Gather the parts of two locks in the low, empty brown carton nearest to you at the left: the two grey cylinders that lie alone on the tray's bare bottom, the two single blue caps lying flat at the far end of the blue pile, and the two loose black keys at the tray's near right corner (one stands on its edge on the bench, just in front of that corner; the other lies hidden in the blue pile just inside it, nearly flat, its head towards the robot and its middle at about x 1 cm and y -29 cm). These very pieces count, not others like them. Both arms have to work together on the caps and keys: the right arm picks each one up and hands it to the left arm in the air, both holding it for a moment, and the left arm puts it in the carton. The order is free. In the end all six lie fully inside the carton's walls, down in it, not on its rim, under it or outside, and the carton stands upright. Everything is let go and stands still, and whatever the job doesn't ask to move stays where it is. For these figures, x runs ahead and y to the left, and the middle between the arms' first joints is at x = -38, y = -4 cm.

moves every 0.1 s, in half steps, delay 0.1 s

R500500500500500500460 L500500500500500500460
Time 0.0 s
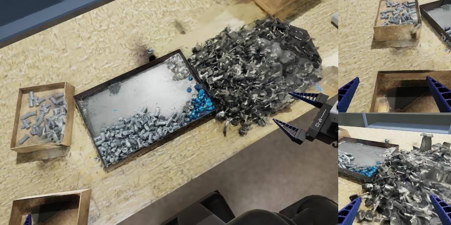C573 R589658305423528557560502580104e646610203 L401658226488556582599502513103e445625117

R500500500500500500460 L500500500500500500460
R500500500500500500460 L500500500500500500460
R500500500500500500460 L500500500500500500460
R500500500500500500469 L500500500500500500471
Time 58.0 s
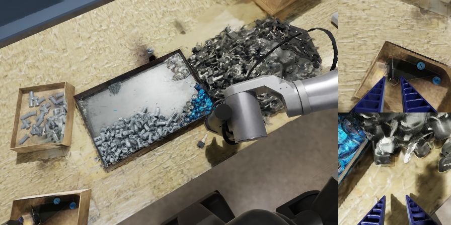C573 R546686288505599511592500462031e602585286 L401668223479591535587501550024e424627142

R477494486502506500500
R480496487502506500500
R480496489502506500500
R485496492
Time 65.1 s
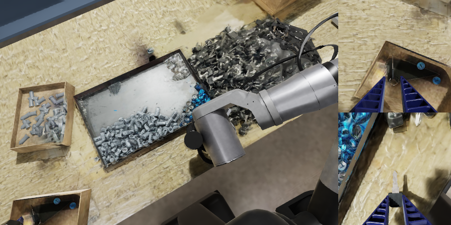C573 R533682280509598515585501447021e584581287 L401668223479591535587501550024e424627142

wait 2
R494498501498496502490e502500500
R476490504501486506490e498498498
R452480506504474510490e489494498
R428468504507460515490e483490495
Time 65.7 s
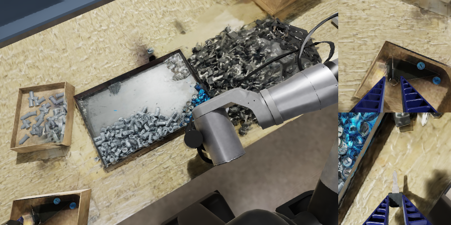C573 R530681281506599516588503453021e584580287 L401668223479591535587501550024e424627142

R411456503511450518490e481488493
R398444499514442520490e476486490
R391436490516438520490e474484488
R388430485518436521490e473482486
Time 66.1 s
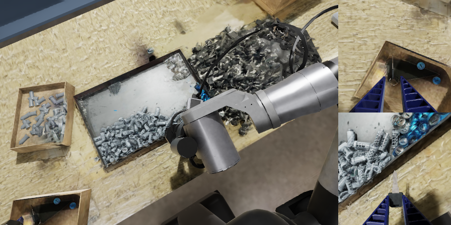C573 R512671281486597522598516490021e580578285 L401668223479591535587501550024e424627142

R389424478520434521490e475482486
R396422473522438521490e477484486
R405424467521442519490e480486487
R421430465521448517490e482486487
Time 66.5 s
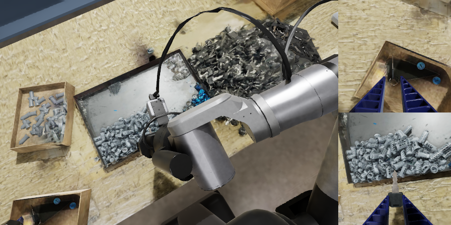C573 R490656276462590523588527538021e576575282 L401668223479591535587501550024e424627142

R434438469519458515490e484488489
R453454474514468510490e486492492
R471472483507482507490e491496495
R488488492503494504490e495498497
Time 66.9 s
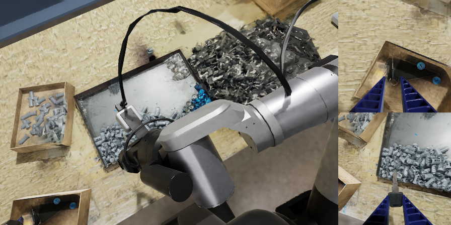C573 R478645270449583521572528564021e573573281 L401668223479591535587501550024e424627142

R495498497
hold
hold
hold
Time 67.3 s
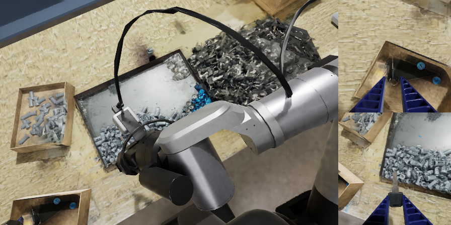C573 R477644269448583521570528565021e573573280 L401668223479591535587501550024e424628143

hold
L516504513505502493500e500508502
L558510553516510477500e498522513
L612510601533520456500e496540527
L661492635544528438500e495554541
L693458646550532426500e494560558
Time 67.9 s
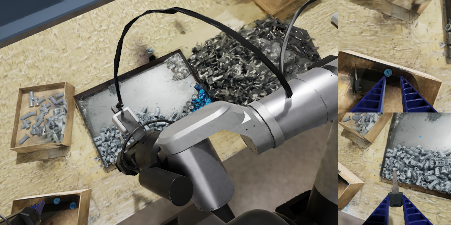C573 R477644269447582521570528565021e573573280 L418669237505586551588472538024e424633147

L702418640550532423500e494558570
L692392617543530422500e497550578
L663384588535526429500e499540575
L622400558523520445500e501528563
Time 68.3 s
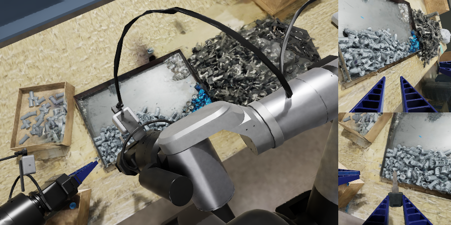C573 R477644269447582521570528565021e573573280 L458651263557547567561421503024e423644159

L570436533513512467500e501514540
L527476514506504487500e501504516
L505496503
hold
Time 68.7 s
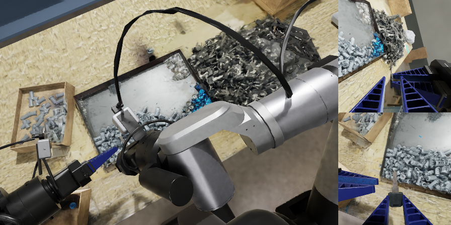C573 R477644269447582521570528565021e573573280 L471640269570528566543410491024e423647167

hold
hold
L510506510e500502510
L532518531e503510528
L541520536e504512536
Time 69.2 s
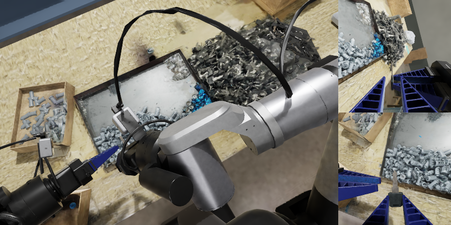C573 R477644269448583521570528565021e573573280 L472641271570527566543410492024e423648167

L525510518e502506522
L507500505
hold
hold
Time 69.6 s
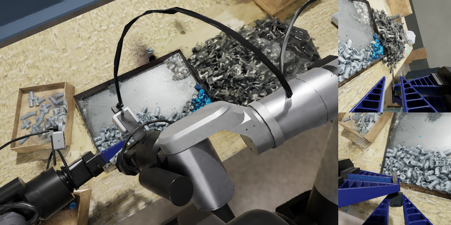C573 R477644269448583521570528565021e573573280 L477643275570527566543410491024e424649171

hold
L500500500500500500475
L500500500500500500475
L500500500500500500488
hold
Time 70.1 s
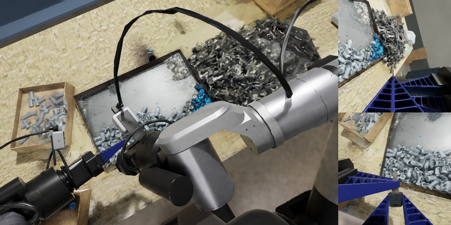C573 R477644269448582521570528565021e573573280 L477643275570527566543410491001e424649171

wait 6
R500500500500500500520
R500500500500500500520
R500500500500500500517
hold
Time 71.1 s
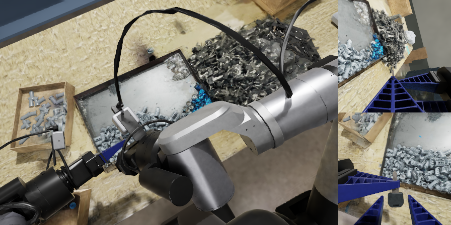C573 R477644269448582521570528565039e573573280 L477643275570527566543410491001e424649171

hold
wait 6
L491512495495500505499e496492499
L468544479483500519499e486470488
L429582453468500538499e478442475
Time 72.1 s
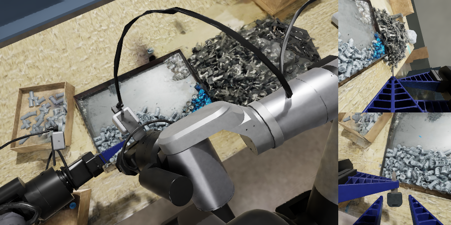C573 R477644269448582521570528565040e573573280 L475645273569532565546412494001e423647170

L392602425456498550499e474418464
L361598400447494556499e477402459
L341578377441490559499e485392458
L337546364440486555499e493392461
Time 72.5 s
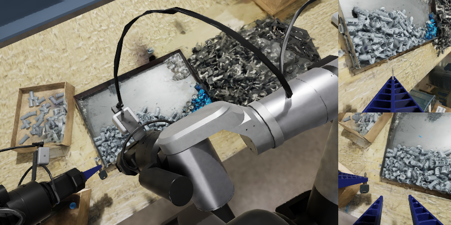C573 R477644269448582521570528565040e573573280 L452664256548573548574437521001e419630163

L354516367447484548499e503404467
L385496388457486536499e508424474
L431490429473490521499e506454485
L473494472489496508499e503482493
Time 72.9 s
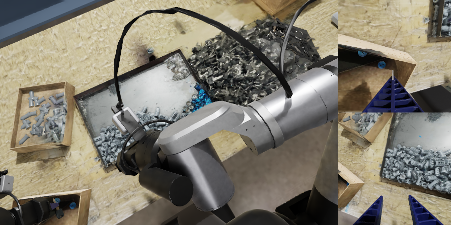C573 R477644269448582521570528565040e573573280 L425667232519596522585473545001e418613157

L495500493
hold
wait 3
L496544503e499516496
L495626505e499552492
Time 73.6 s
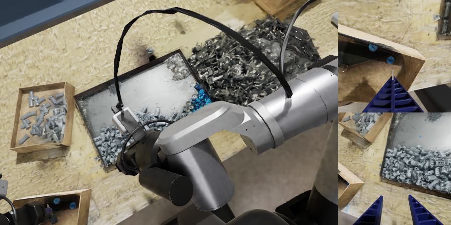C573 R477644269448582521570528565040e573573280 L423668230516597520585476546001e419612156

L505650493e500566488
L512584488e502536489
L506518497
hold
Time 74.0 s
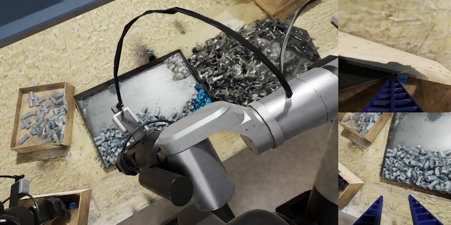C573 R477644269448582521570528565040e573573280 L423688230517597519585476547001e419620155

hold
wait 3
L500500500500500502522
L500500500500500502522
L500500498500498500515
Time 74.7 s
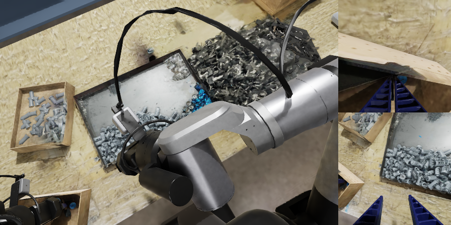C573 R477644269448582521570528565040e573573280 L423688230516597519586476546014e419620155

hold
hold
hold
hold
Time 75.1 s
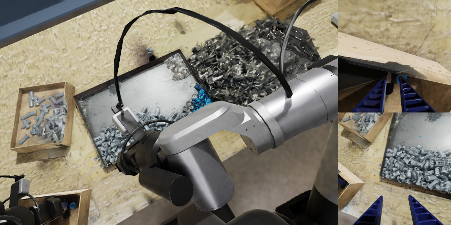C573 R477644269448582521570528565040e573573280 L423688230516597519585476547022e419619155

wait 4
L498484502e499490504
L497444507498502500500e498464511
L495400507e500434514
L495374505e506420509
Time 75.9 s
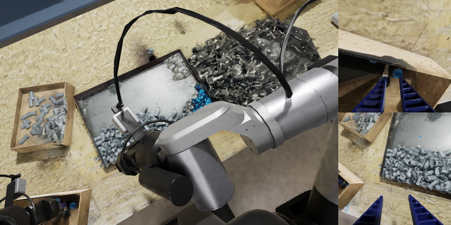C573 R477644269448582521570528565040e573573280 L424681230517597518585476547022e419614156

L496378499e512428500
L497416496504500501500e511452496
L498464498e505482495
L500494498
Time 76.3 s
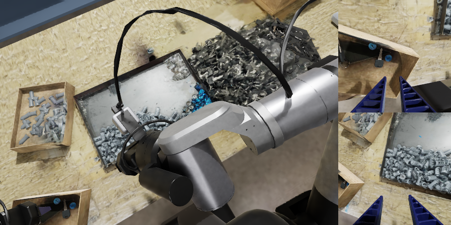C573 R477644269448582521570528565040e573573280 L423661230517597520585476546022e420602156

hold
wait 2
R503498508e504500501
R514494522502500498500e517502503
R528490546504502497500e534504506
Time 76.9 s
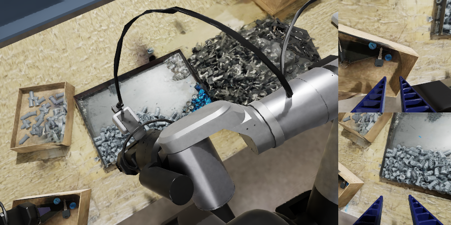C573 R478644270448583521570528566040e574573280 L423660230517597520585476546022e420602156

R544488566503502495500e550508510
R560490579503502493500e563512512
R574490587503504493500e575516510
R586492591501504494500e584518504
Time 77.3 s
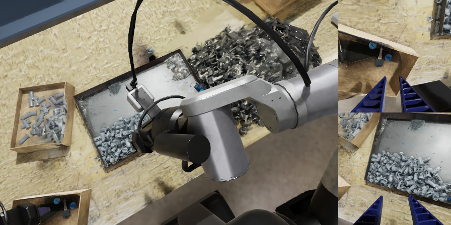C573 R487641284451584524571523567040e584574282 L423660230517597520585476546022e420602156

R598494587499502492500e589522499
R607498583497500492500e592526492
R612502572497500494500e593530486
R616508561495500495500e592532480
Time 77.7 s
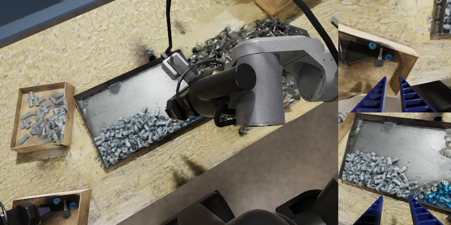C573 R508640301455586523571519568040e602579281 L423660230517597520585476546022e420602156

R613512546493496497500e585532473
R605512535492496499500e578532470
R595514524492498499500e568530468
R584512516494498501500e558528470
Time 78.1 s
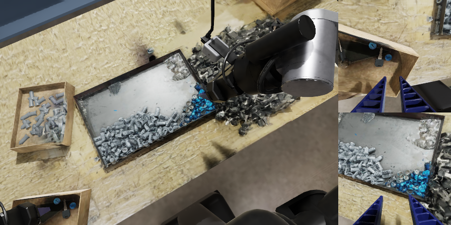C573 R530642309455588518569521569040e619585276 L423660230517597520585476546022e420602156

R568512509496496503500e546524472
R549508504496496503500e533516478
R528506499e516508487
R513502502e505502495
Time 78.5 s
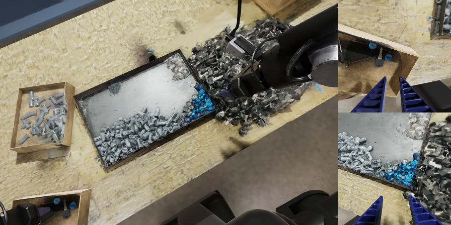C573 R542644311454588515567523571040e628589271 L423660230517597520585476546022e420602156

hold
hold
hold
hold
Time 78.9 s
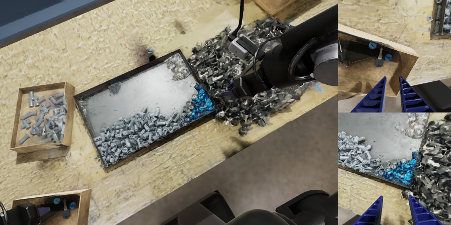C573 R543644311454588514567524571040e628590271 L423660230517597520585476546022e420603157

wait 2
L501504508e497508507
L504514534508504497500e491522518
L511524567515512495500e486538535
L523532600521518494500e481550558
L544538628524524496500e484556582
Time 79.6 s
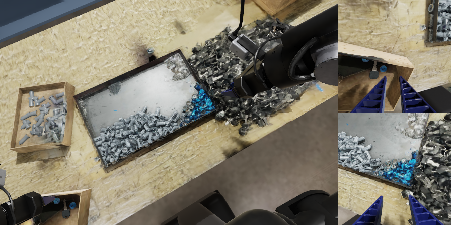C573 R543644311454588514567524571040e628590270 L425664239520595526587471539022e418608163

L564540651524532500500e492556605
L589536663525540504500e503548625
L610530668526544508500e519534637
L627522661525548516500e536518640
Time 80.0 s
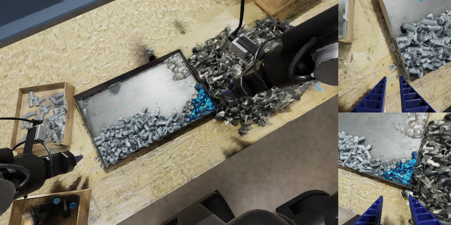C573 R543644311454588514567524571040e628590270 L439673271527589536594468510022e418618184

L639516647524550522500e552502637
L642508628523550527500e562488627
L629506604521544529500e567480608
L609502581519538527500e565478584
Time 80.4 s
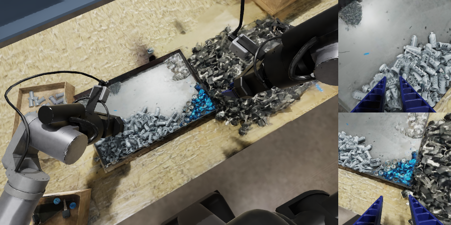C573 R543644311454588514567524571040e628590270 L467676299526587542595485472022e428619211

L582500555514530522500e553480562
L548498532508518513500e534486535
L516498513503506506500e515494514
L501500504
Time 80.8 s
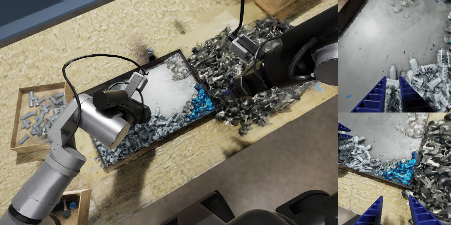C573 R543644311454588514567524571040e628590270 L482676309523587545589500454022e437616222

hold
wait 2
L498528502e500514500
L500580502e500540500
L501600496498498498500e502548500
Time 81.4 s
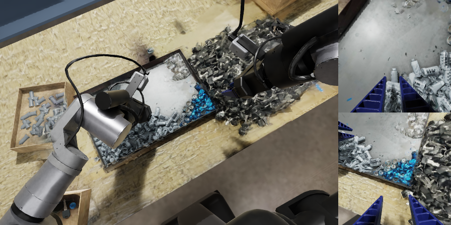C573 R543644311454588514567524571040e628590270 L482680310522586546589501454022e438618223

L501560492e500528498
L500514498
hold
hold
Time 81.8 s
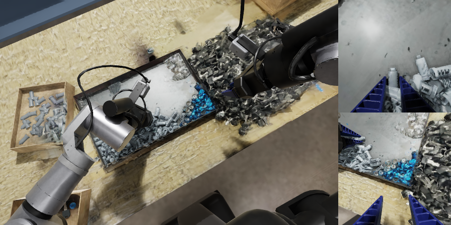C573 R543644311454588514567524571040e628590270 L482690310522587545589500455022e438623223

hold
L500500502500500500477
L500500502500500500477
L500500500500500500487
L500500500500500500488
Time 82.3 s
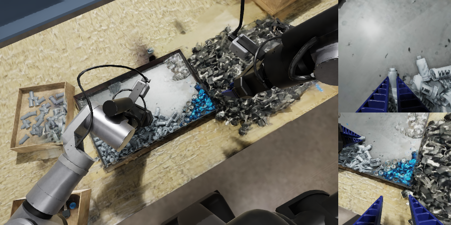C573 R543644311454588514567524571040e628590270 L482690310522587545589500455012e438622223

L500500500500500500488
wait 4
L498472500e500486500
L498420500e498460500
L500400502e500452500
L505440503e500472500
L502486500
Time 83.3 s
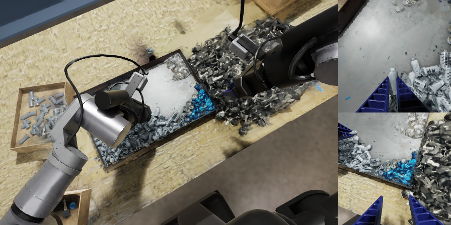C573 R543644311454588514567524571040e628590270 L482677310522586545590500456012e438617223

hold
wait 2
L489500494498500502490e495498497
L454498481495496505490e483490483
L410494461489492506490e468480465
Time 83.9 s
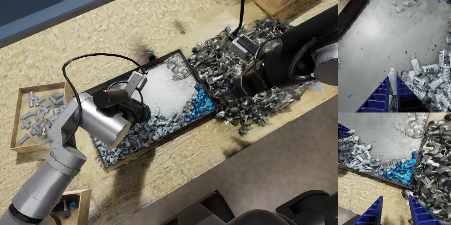C573 R543644311454588514567524571040e628590270 L480676309521587544590500456012e437615221

L369488435485490509490e454472445
L347482410481488509490e447466428
L338474386477486508490e446460412
L340466361476486504490e452458399
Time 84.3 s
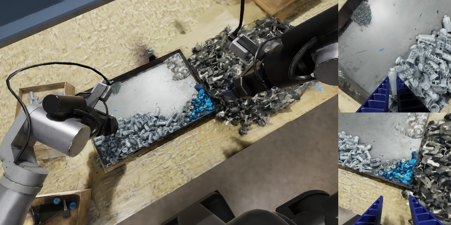C573 R543644311454588514567524571040e628590270 L453673293514593534593500462012e428610209

L351456343477486498490e458456385
L374452331477486494490e469458379
L399448326480488491490e481462379
L426446330486490488490e494466379
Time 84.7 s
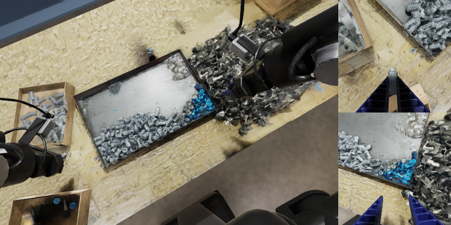C573 R543644311454588514567524571040e628590270 L424664260514597519596492472012e420601186

L450450340489492486490e503472388
L472454361491494485490e512478403
L487462387494494487490e515484422
L494470418498496488490e514488441
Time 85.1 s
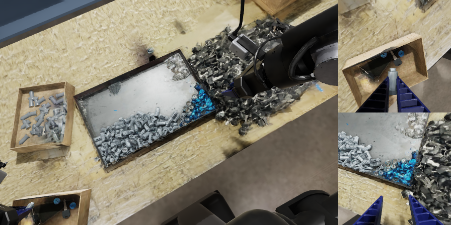C573 R543644311454588514567524571040e628590270 L415654229523597513596480478012e421596165

L498482452499498494490e510494464
L499494482e504498487
L501498496
hold
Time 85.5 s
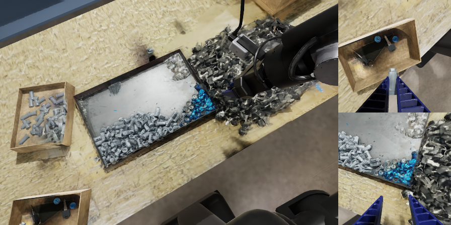C573 R543644311454588514567524571040e628590270 L415650220526596513595477479012e423594158

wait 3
L498518502e498504500
L495560509e496510501
L491612510e494520499
L498646500e492526499
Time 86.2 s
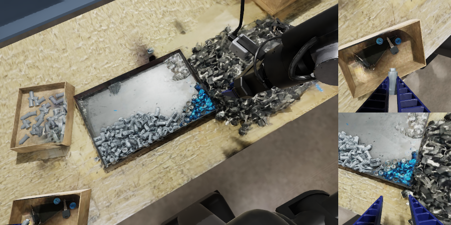C573 R543644311454588514567524571040e628590270 L414658222526596513595477479012e422596157

L506652487e493528495
L513630480e495524495
L513584482e497516496
L509534490e500506498
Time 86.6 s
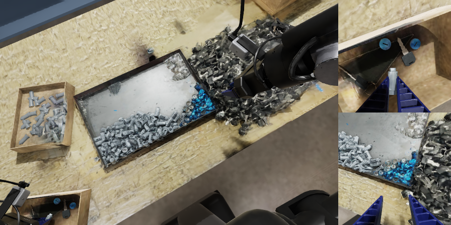C573 R543644311454588514567524571040e628590270 L414685220526596513595477480012e421600157

L502506500
hold
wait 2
L498502500502502500514
L500502500502502500511
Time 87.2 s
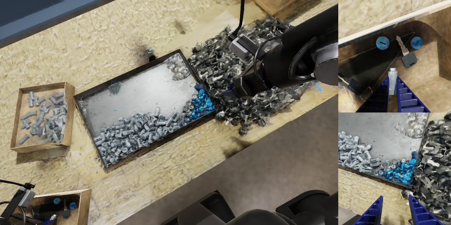C573 R543644311454588514567524571040e628590270 L415688219526596512595477479013e421601156

L500500500500498500508
hold
hold
hold
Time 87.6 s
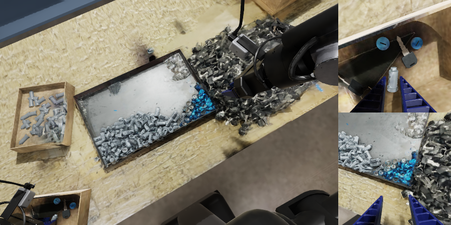C573 R543644311454588514567524571040e628590270 L415688219526596513595477479023e421601156

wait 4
L498484502e500498502
L495444507e502490500
L493396509e506482497
L495370507e507478495
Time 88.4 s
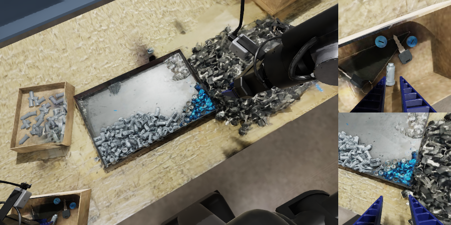C573 R543644311454588514567524571040e628590270 L415680219527596512595476479023e421600156

L500378502e507480495
L502416500e506488497
L500464500e502494500
L500492500
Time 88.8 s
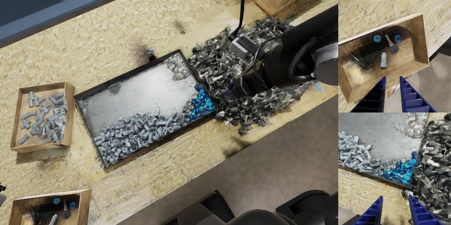C573 R543644311454588514567524571040e628590270 L415661219526596512595477479023e423596155

hold
hold
hold
L501502508e497504507
L502508526e491510520
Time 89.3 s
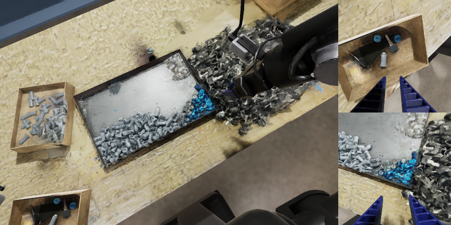C573 R543644311454588514567524571040e628590270 L415660219526596513595477479023e422596156

L507518552500500502500e484518539
L513526579503498504500e481524558
L524532603505498503500e480530574
L537534622505498503500e485536592
